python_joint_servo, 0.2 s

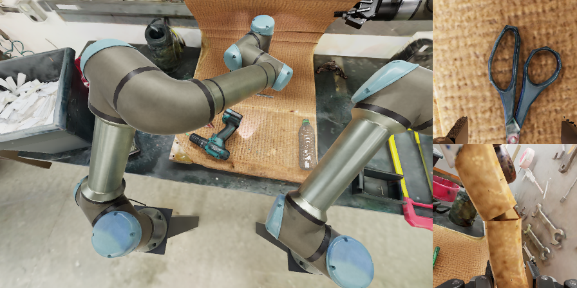R joints 58 -31 25 -38 -18 17, 852 -376 304, 31 93 -21, 89 -20 42, 32. L joints 50 -46 70 -115 -90 63, 665 -75 57, 2 -1 -100, 98 -21 2, 87. Camera 77 1 748, 38 9 -92, 10 -99 -6
right.servo_j([1.014, -0.533, 0.431, -0.659, -0.319, 0.304])
right.gripper.move(0.032)
left.servo_j([0.878, -0.806, 1.227, -2.012, -1.576, 1.099])
left.gripper.move(0.087)

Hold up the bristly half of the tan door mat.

right.gripper.move(0.000)
left.servo_j([0.879, -0.787, 1.201, -1.988, -1.577, 1.135])
left.gripper.move(0.088)
